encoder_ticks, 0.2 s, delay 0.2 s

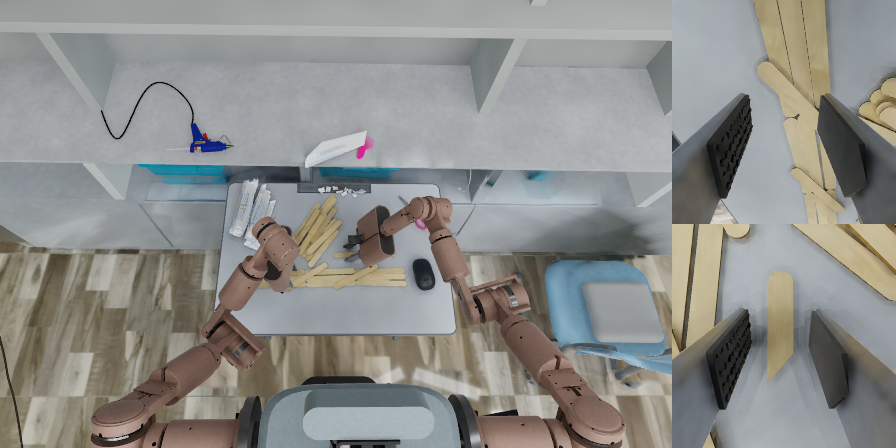R joints -43 98 77 -42 34 84 -81, 521 -20 18, -4 50 -86, 100 7 0, 36. L joints -121 -108 128 -93 -14 124 -128, 427 154 74, -2 -10 -99, 98 -19 0, 41. Camera 27 51 1311, 42 -2 -91, -1 -100 2
1560,3164,2919,1567,2439,3008,1132,36,670,816,3500,990,1892,3464,588,41

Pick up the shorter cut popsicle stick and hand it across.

1565,3156,2884,1576,2470,2990,1142,36,670,816,3500,990,1892,3464,588,42
